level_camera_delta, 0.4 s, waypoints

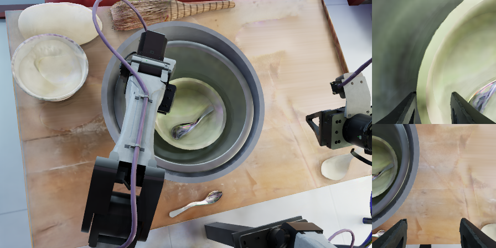R 421 569 176, -10 88 45, 97 -1 22, 47. L 113 788 253, 30 95 7, 92 -27 -28, 31. Camera 854, 22 94 24, 97 -23 0

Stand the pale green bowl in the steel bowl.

R500500500500500500501 L502470499502501497501
